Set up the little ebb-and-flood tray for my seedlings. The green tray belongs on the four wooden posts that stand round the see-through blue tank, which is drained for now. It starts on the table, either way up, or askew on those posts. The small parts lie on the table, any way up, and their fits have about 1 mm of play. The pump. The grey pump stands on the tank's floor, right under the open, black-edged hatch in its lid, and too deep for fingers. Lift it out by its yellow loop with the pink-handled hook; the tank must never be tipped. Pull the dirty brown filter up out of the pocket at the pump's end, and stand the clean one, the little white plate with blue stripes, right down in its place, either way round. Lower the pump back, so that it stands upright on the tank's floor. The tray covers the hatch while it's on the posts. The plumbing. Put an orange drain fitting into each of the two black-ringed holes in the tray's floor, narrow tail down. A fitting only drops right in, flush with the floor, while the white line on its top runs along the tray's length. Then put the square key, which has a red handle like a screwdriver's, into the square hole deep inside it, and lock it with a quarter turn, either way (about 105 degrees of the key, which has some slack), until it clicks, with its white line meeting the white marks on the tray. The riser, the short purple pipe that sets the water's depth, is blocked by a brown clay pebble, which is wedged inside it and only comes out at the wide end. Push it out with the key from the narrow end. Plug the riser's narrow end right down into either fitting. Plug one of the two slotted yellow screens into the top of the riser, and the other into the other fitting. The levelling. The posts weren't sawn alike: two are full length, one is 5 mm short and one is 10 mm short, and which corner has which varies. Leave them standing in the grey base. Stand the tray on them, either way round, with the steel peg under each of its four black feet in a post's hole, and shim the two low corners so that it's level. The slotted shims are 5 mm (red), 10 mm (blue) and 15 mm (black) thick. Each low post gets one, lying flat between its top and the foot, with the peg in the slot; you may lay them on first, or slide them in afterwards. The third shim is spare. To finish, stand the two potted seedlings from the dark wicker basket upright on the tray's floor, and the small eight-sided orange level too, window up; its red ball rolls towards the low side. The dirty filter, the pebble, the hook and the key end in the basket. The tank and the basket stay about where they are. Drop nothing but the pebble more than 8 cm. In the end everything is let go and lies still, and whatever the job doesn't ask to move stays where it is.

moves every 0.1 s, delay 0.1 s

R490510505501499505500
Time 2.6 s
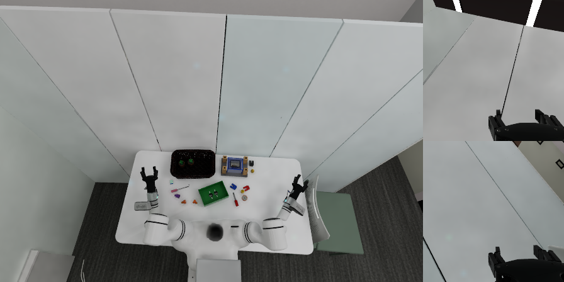C559 R645819374555481581576553461062e580786296 L412791379488446584595470494062e431786296

R480519509502497510500
R473521511503496513500
R471520511503496513500
R479514509502497509500
R480504514503496507500
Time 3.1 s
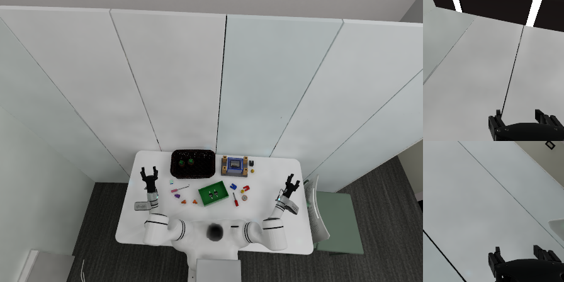C559 R635827378554488583566567467062e578786297 L412791379488446584595470494062e431786296

R476497521505495509500
R478497519504495507500
R481492519504495506500
R483487522505495506500
R484485522505495506500e514494508
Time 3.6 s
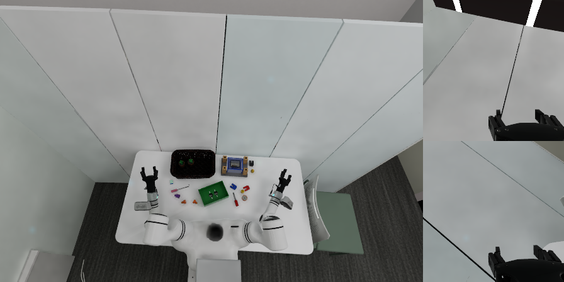C559 R625826387549488587559577477062e580785299 L412791379488446584595470494062e431786296

R490489514503497503500
R492491511503497503500
R491491511503497503500
R489492512503497503500
R491493509502498502500
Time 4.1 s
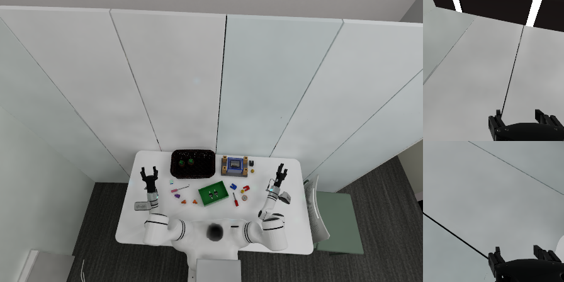C559 R619821395544486589554583486062e585783302 L412791379488446584595470494062e431786296

R493494507502498502500
R495494506
R496495506501499501500
R495495506501499502500
R496496505501499501500
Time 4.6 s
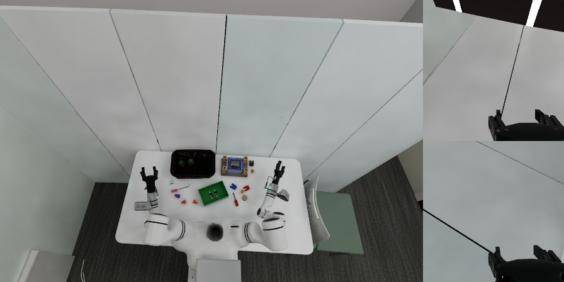C559 R616819398542485589552585489062e585782303 L412791379488446584595470494062e431786296

R496496504502499501500
R498498503
R497499502
hold
hold
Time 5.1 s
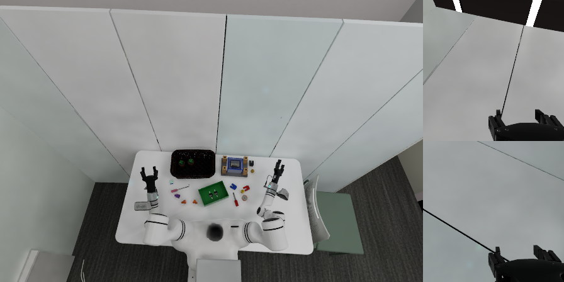C559 R615818399542484590551586491062e586782303 L412791379488446584595470494062e430786295

hold
hold
R491502493492499497500 L507506506492499500500
R483504485485499494500 L515511513485499501500
R488503479483500495500 L517515513479500502500e456480453
R491504478483501494500 L513516511479499502500
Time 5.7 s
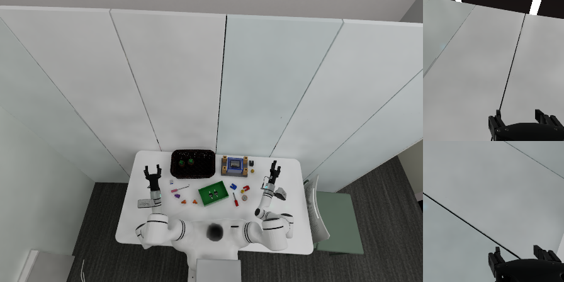C559 R608819396539495592556581480062e595778300 L417794383487457589596470499062e422783287

R486505479483499494500 L513516510480499501500
R485507479482499495500 L515517510481500501500
R484506480482498495500 L515517509481500501500
R484506480483497495500 L515516508481500500500
R484506480483497495500 L516515506481500500500
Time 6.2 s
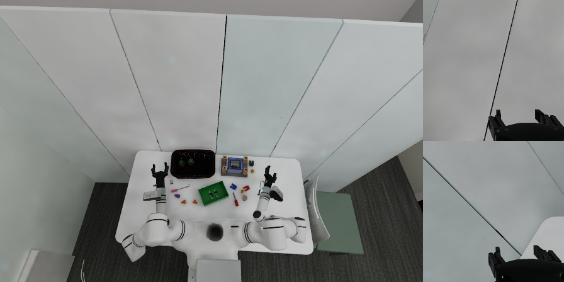C559 R598821387537521590565564458062e606771295 L426801389488489599597477510062e412776274

R483506480483497494500 L516516504481500500500
R482505480483495495500 L517516501482501499500
R481505481483495496500 L518516499482501499500
R482504482483494495500 L519516497481501499500
R479505482484493496500 L520515496482501498500
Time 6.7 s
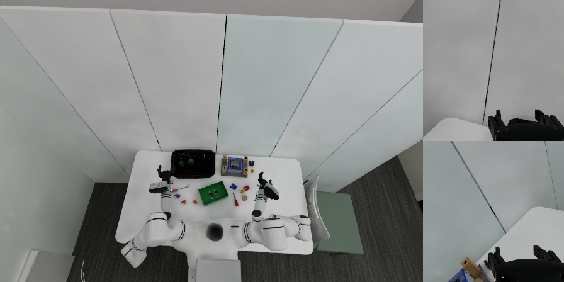C559 R588824377533546582574542447062e609768297 L435808390488522597598487515062e413775270

R480505482484493496500 L519514494482501498500
R480506482484493496500 L520514491482502499500
R479506484484492496500 L520513489482503500500
R478507484484491497500 L520514487482503500500
R477507485484490498500 L520514486482503500500
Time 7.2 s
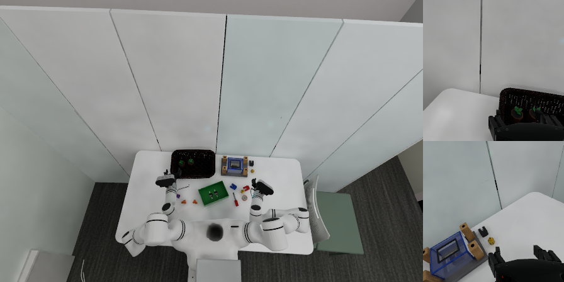C559 R577827368526567569584520449062e608765306 L444816384491553584599493515062e411776281

R477508485484490498500 L522515485482503500500
R477507485485489498500 L523515483483504499500
R476507484485489498500 L524515482483504499500
R476506483485489498500 L522514478482504500500
R476504482485488499500 L523512474482505499500
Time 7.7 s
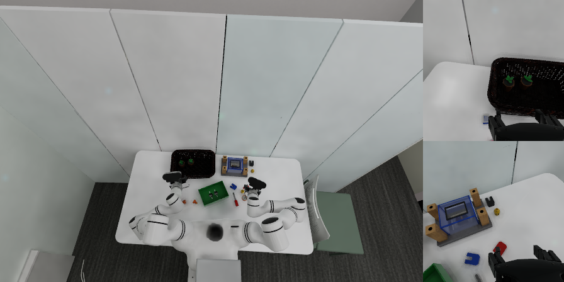C559 R566831360517584552593505462062e604762316 L453824375494577563599499511062e416779298

R479502481486488500500 L522511471483505499500
R481501480487489501500 L520509469484505499500
R489501487492493500500 L514505479489503499500
R489500488492493500500 L512505480490503499500
R488500485491492501500 L512506476489503499500e504496515
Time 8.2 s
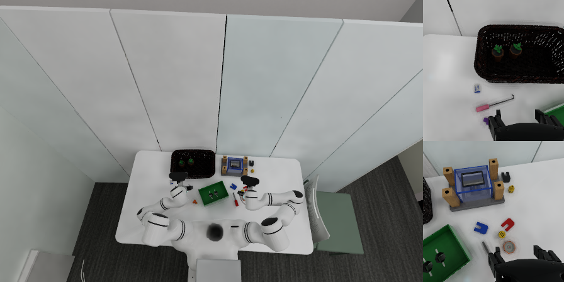C559 R556832352508593535598499480062e602758323 L462829361498591541600500504062e423780308

R488500486492492501500 L513506476489503499500e502494516
R495501492495496500500 L505502489494503500500
R495500494496497501500 L504501491496502500500
R494500493496496501500 L504502489495501500500
R494500493496496501500 L506503488494501500500e498494511
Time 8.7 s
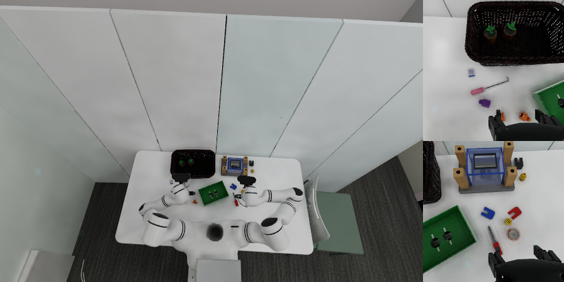C559 R552832347504597525600499490062e601756325 L465831352500596528600500500062e424778313

R495500494497497500500 L506502490495501500500e495492512
R496500495497498500500 L503501494497502500500
R496500496497498500500 L502501495498502500500
R497501496498498501500 L502502495498501500500
R497501496498498501500 L502502495497501500500e494492508
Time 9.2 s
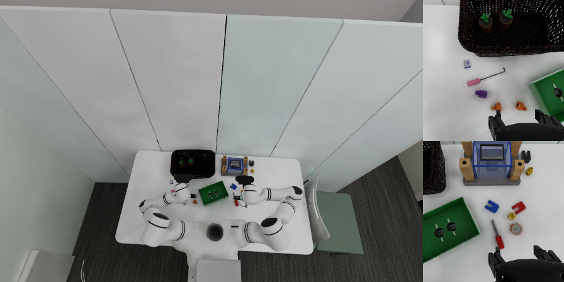C559 R550832344502598520600499495062e600755327 L467832348501598521600500498062e424776316

R498500496 L503501494e492490511
R498500497498499500500 L501500497498501500500
R498500498 L501500498
R499500498
Le496496503
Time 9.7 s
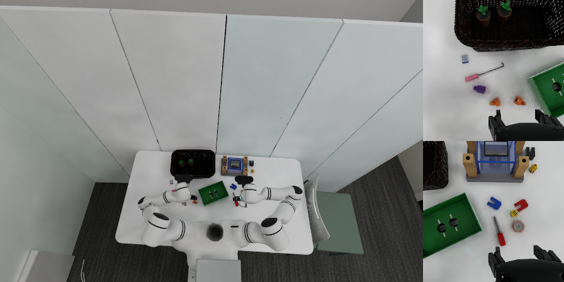C559 R549832343501598517600499497062e600754327 L468833345501598517600499498062e423774319

Le496496503
hold
hold
hold
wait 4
R498505507501492502485
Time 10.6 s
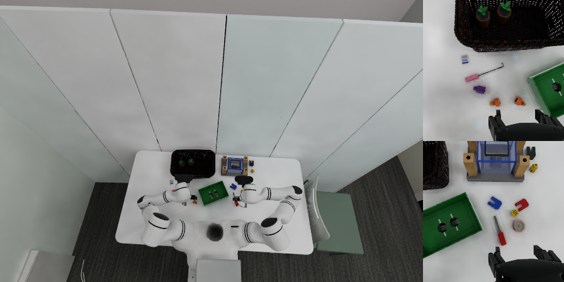C559 R549832343501598517600500497062e601754327 L468833345501598518600499497062e422773320

R497510515502485504485
R500512519503485504490
R501512518504486504500
R500512518504485504500
R501512518504485503500
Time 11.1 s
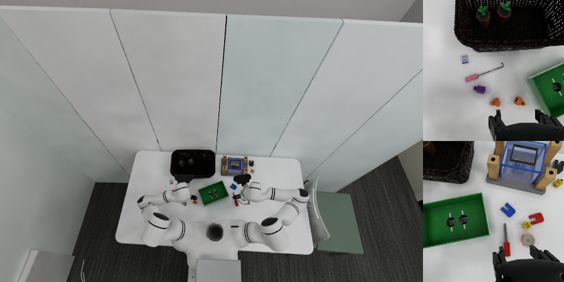C559 R546837350489597521597506525048e606752323 L468833345501598518600499497062e422773320

R500512518505486504500
R499512517505485504500
R501512518505485503500
R500511518506486503500
R499511518506486504500
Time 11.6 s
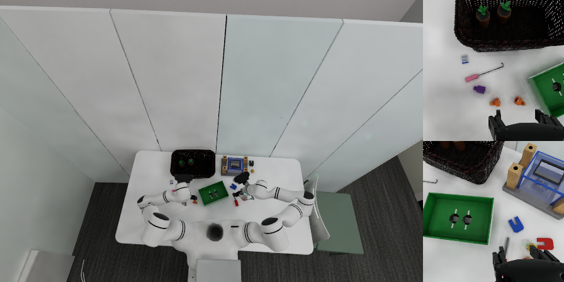C559 R545843359476594524584507554048e611749319 L468833345501598517600499497062e422773320

R499512517506485504500
R501507512504493502500
R500505510504494502500
R498506511505490502500
R501507511504492502500
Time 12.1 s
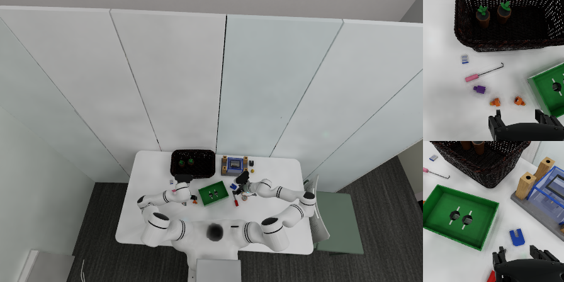C559 R544848365466590527570505571048e612748318 L468833345501598517600499497062e422773320

R500503508503496501500
R501503507502497501500
R500503507503495501500
R500503508503496501500
R499503507503495501500
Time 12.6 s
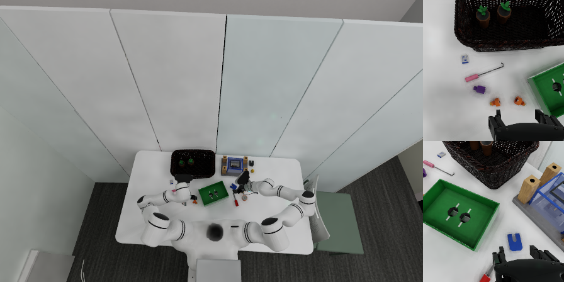C559 R544850369462588528563502578048e611748319 L468833345501598517600499497062e422773320

R499504507503495501500
R499503507503496501500
R499501504
hold
hold
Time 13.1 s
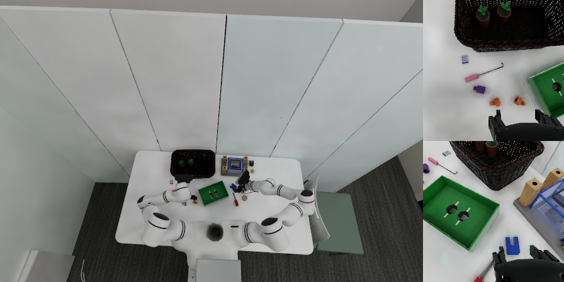C559 R544851371459587529557500582048e610748320 L468833345501598517600499497062e422773320

hold
R497507503
R495513504
R494513502
R493509502
R495508502
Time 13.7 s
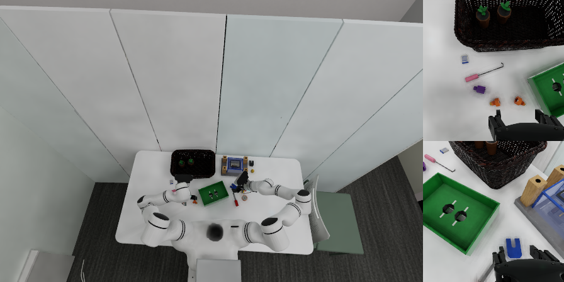C559 R543856372459587529557500582048e608751321 L468833345501598517600499497062e422773320

R496507502
R497507502
R497505502
R497505501
R497506501
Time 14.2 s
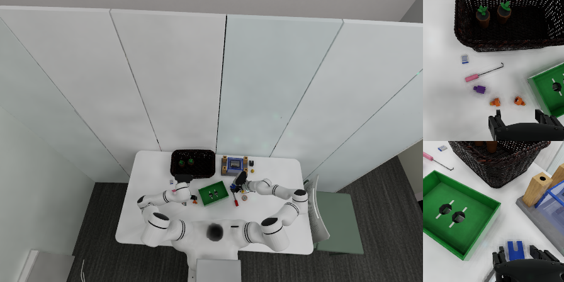C559 R541859374459587529557500582048e606753322 L468833345501598517600499497062e422773320

R498504501
R499501500500500501460
R500500501500500501460
R502501501500501500465
R502501500500501500472
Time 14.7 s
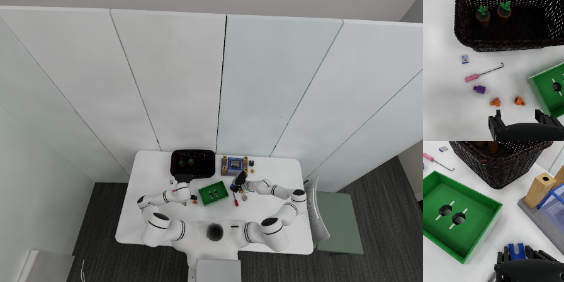C559 R540860374458586529557500582029e605754323 L468833345501598517600499497062e422773320

R502501499500500500472
R501501499499500500472
hold
R502501500
R502501500
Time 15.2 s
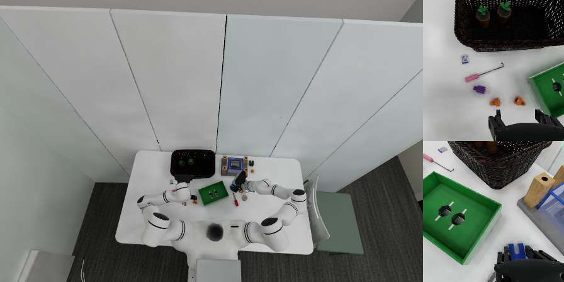C559 R540860374458586529557501582029e605754323 L468833345501598517600499497062e422773320

hold
R501486502
R500471504500501499490
R493458521501505499490
R490455533501508499490
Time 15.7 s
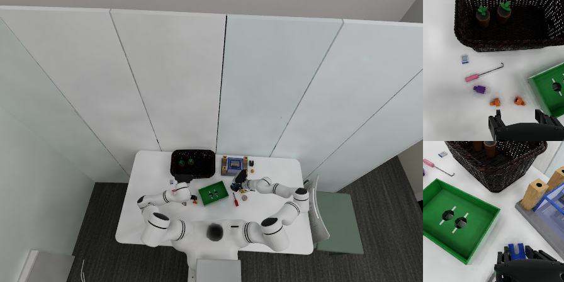C559 R540853375460587528560502580029e606750324 L468833345501598517600499497062e422773320

R486456540502509500490
R485459540501510500490
R485469537501510499490
R485476534501509500490
R484482530501507500490
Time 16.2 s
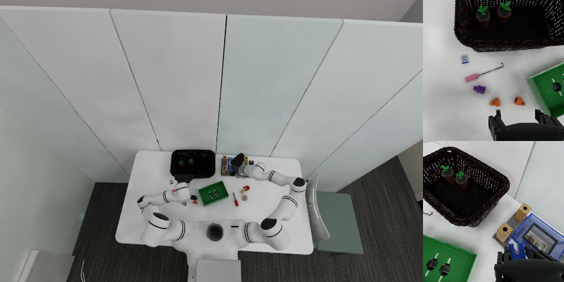C559 R536835394468587537575500566029e600741333 L468833345501598517600499497062e422773320

R487488518501504501490
R485496518500505501490
R486501527500509501490
R481499531501508502490
R484499518500504501490
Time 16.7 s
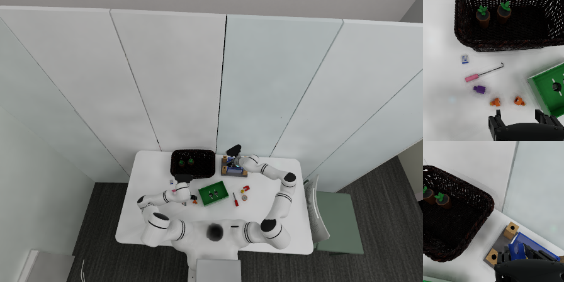C559 R532832408474587542584499554029e591741339 L468833345501598517600499497062e422773320

R487504513500504501490
R487507514500504502490
R487507514500503502490
R487504511500503502490
R488503508501502501490
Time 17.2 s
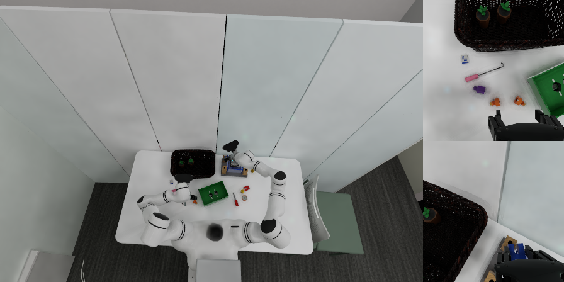C559 R530835416477587544588499547029e581744342 L468833345501598517600499497062e422773320

R490503507501501501490
R491502506500501501490
R492500503
R492501500
R495505499
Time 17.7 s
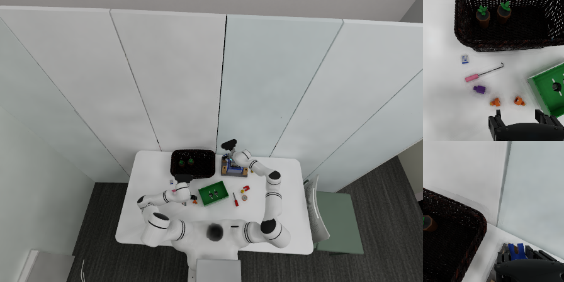C559 R528837420478587545590499544029e576746343 L468833345501598517600499497062e422773320

R495507500
R496505499
R495501499
R495499500
R495499500
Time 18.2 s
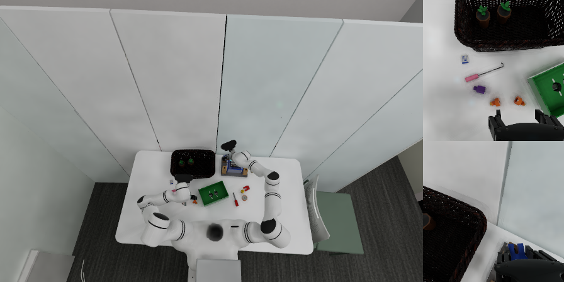C559 R528839419479587545590499544029e575747343 L468833345501598517600499497062e422773320

R496499500
R495499500
R497499500
hold
hold
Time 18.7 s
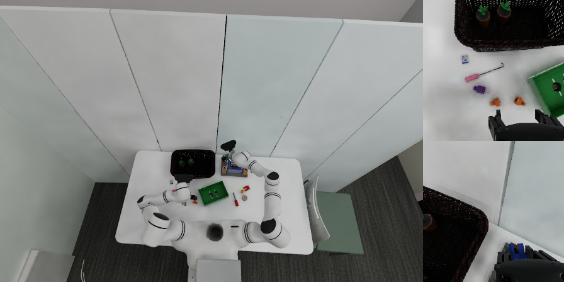C559 R527839419478586545590500544029e574748343 L468833345501598517600499497062e422773320

hold
hold
R500500500500500500514
R500500500500500500511
R500500500500500500509
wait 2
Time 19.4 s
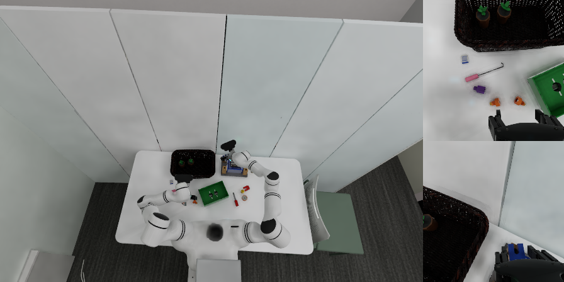C559 R527839419478586545590500545039e575747343 L468833345501598517600499497062e422773320

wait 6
R503487494
R507475488500501500500
R517480486497507501508
R524491484494513501508
R522499482492516501505
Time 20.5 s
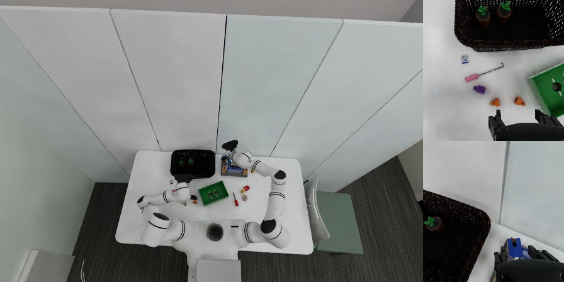C559 R528832414478587544592504538043e582743342 L468833345501598517600499497062e422773320

R518501484492516502500
R518503483493516502500
R518504482493516502500
R518505483493515501500
R518505483493516501500
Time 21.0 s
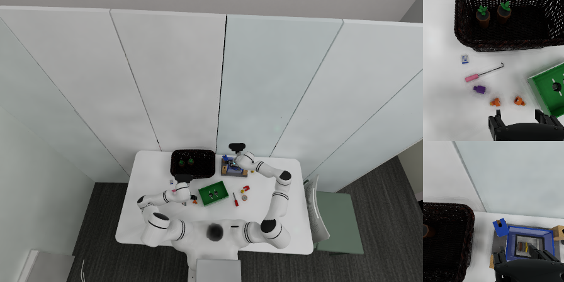C559 R536833405485592537599513508046e587741341 L468833345501598517600499497062e422773320

R517506482493517501500
R518506482493517501500
R518507482493516500500
R517508482494517500500
R516509482494517500500
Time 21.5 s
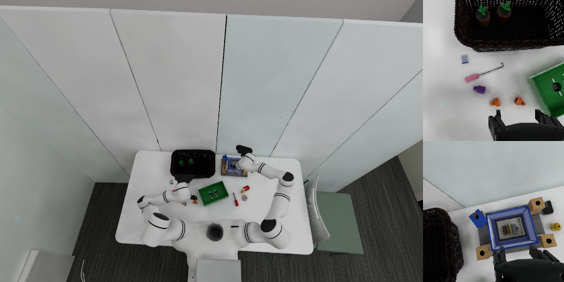C559 R544836395493595529596515476046e589742340 L468833345501598517600499497062e422773320

R517510482494516500500
R517511482494517499500
R517511481494517499500
R515512481495517499500
R516513480495518499500
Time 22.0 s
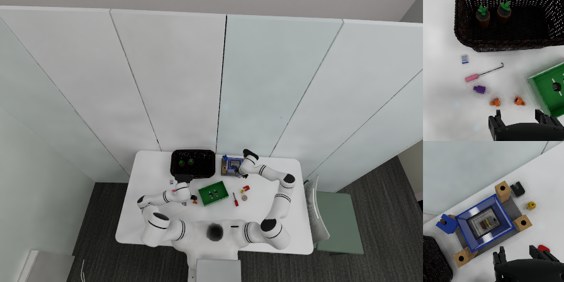C559 R551840386500598520583511445046e591744338 L468833345501598517600499497062e422773320

R515514480496517499500
R516515480496517498500
R514514481496515498500
R512512484496513498500
R511510488497511498500
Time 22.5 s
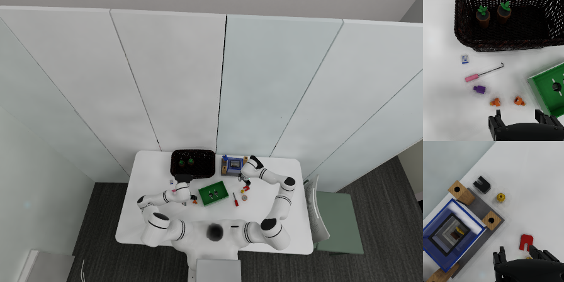C559 R558847377507599513563506422046e592748336 L468833345501598517600499497062e422773320

R506506493498506499500
R505505493499504499500
R506506493499505499500
R506506492498505499500
R506505493499505499500
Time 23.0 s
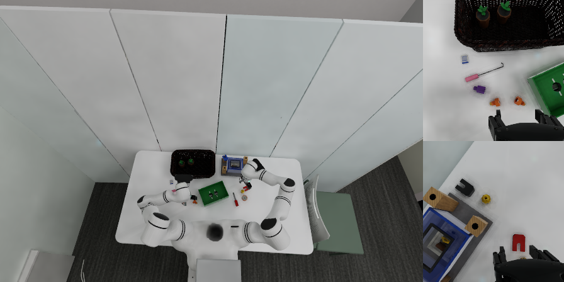C559 R561850374509599509553503415046e592750335 L468833345501598517600499497062e422773320

R505505493499505499500
R505505493498505499500
R505504495499505499500
R503503496
R501502497
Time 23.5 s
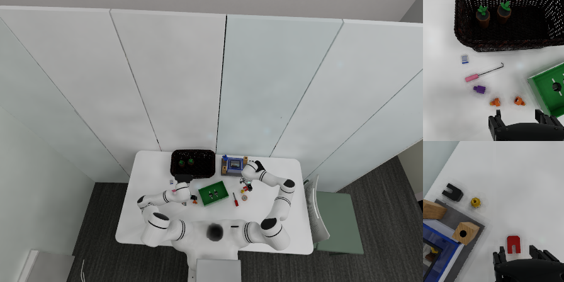C559 R563851371511599507546501411046e592752334 L468833345501598517600499497062e422773320

R501501498
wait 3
R502508499
R502514500499499499500
R501515500
R499512501
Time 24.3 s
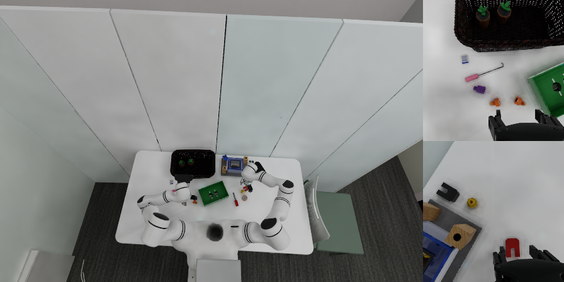C559 R564855371512599506546500411046e591753334 L468833345501598517600499497062e422773320

R500510500
R501509500
R500508500
R500506500
R500506500
